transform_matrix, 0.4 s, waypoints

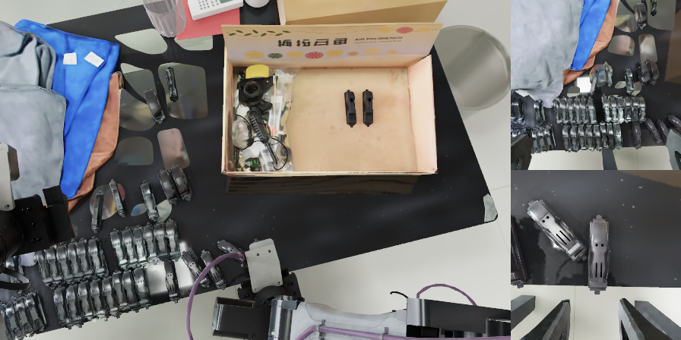R 145 -23 73, 45 1 -89, 7 -100 2, 33. L 282 275 364, 48 -1 -88, 1 -100 1, 90. Camera 96 5 1005, 27 -6 -96, -21 -98 0
right matrix: 0.889 0.068 0.454 0.145 0.070 -0.997 0.012 -0.023 0.453 0.021 -0.891 0.073; gripper: 0.033
left matrix: 0.877 0.007 0.480 0.282 0.011 -1.000 -0.007 0.275 0.480 0.011 -0.877 0.364; gripper: 0.090

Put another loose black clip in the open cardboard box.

right matrix: 0.869 0.039 0.493 0.151 0.039 -0.999 0.010 -0.026 0.493 0.010 -0.870 0.062
left matrix: 0.877 0.007 0.481 0.282 0.012 -1.000 -0.007 0.275 0.481 0.011 -0.877 0.364
